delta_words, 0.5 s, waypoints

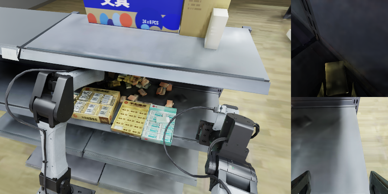R 234 463 307, 23 52 83, 96 0 -27, 70. L -237 537 679, -47 57 68, 83 0 56, 32. Camera 557, 0 72 69, 100 0 0

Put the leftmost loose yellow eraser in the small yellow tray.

R right 0 tipaway 0 open 1 L down 6 away 4 tipnear 1 cw 1 open 1
